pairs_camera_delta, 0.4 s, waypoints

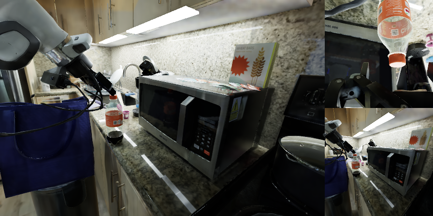R -214 -61 550, 39 55 74, -80 -21 57, 87. Camera 351, 5 -95 -30

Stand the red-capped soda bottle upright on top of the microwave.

position x=+12 y=+17 z=+31 rotation rx=+0.4 ry=+0.7 rz=+1.2 grip=+1
